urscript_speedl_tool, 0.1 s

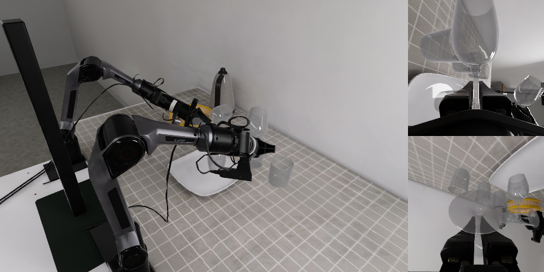R 150 475 662, 34 60 73, -94 13 33, 8. L 14 526 908, 89 34 -29, 28 -93 -23, 8. Camera 684, 0 54 84, 100 -1 0

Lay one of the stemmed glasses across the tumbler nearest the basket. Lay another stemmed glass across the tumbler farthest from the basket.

speedl(in_tool([0.030, -0.057, 0.067, -0.22, 0.00, 0.69]), a=5) # right
rq_move(250) # right
speedl(in_tool([0.002, -0.019, 0.045, 0.03, -0.12, 0.48]), a=5) # left
rq_move(250) # left
